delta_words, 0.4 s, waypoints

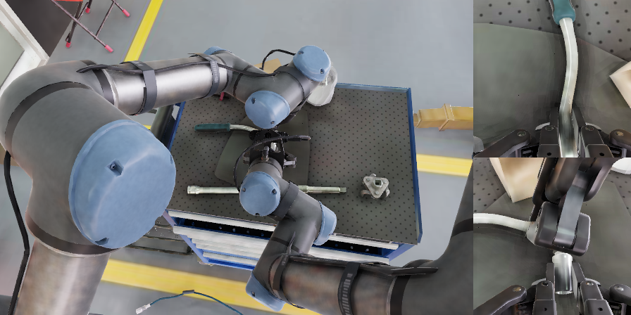R 27 793 444, 12 70 70, 99 -2 -15, 18. L 10 795 509, -33 94 8, 25 0 97, 16. Camera 816, -8 88 48, 100 9 0

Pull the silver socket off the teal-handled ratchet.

R left 2 up 12 near 5 tipright 3 close 18 L left 1 up 10 near 1 tipnear 1 tipright 3 close 16
